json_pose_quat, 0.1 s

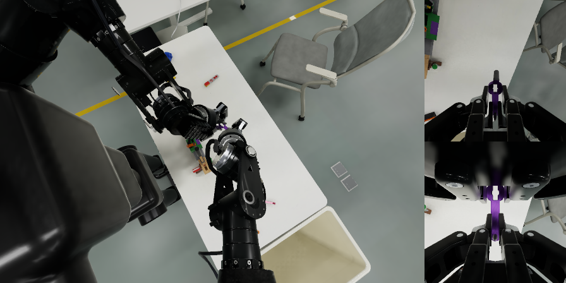R 410 -20 289, 29 41 -86, 84 33 43, 11. L 394 15 293, 47 -1 -88, 84 32 44, 23. Camera 280 -142 846, 11 21 -97, 89 -46 0
{"right": {"position": [0.410, -0.020, 0.289], "rotation": [0.010, 0.518, 0.815, 0.261], "gripper": 0.011}, "left": {"position": [0.394, 0.015, 0.293], "rotation": [0.203, 0.565, 0.788, 0.136], "gripper": 0.023}}

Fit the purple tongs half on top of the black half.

{"right": {"position": [0.410, -0.021, 0.289], "rotation": [0.009, 0.518, 0.815, 0.260], "gripper": 0.000}, "left": {"gripper": 0.014}}
